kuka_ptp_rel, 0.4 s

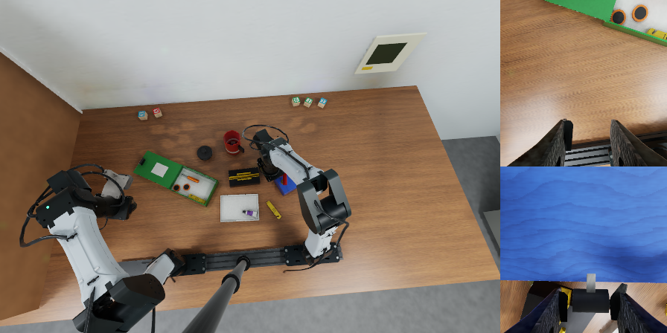R joints 21 111 74 -53 0 87, 324 -122 55, 0 0 -100, -91 -41 0, 43. L joints 36 73 71 -79 9 47, 200 362 214, 20 -3 -98, -20 -98 -1, 35. Camera 55 -27 896, 34 -2 -94, -8 -100 -1

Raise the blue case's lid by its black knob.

R: PTP_REL {A1 0.08, A2 -0.09, A3 -0.05, A4 -0.07, A5 0.11, A6 -0.07}
R: GRIP(28.5)
L: GRIP(36.4)
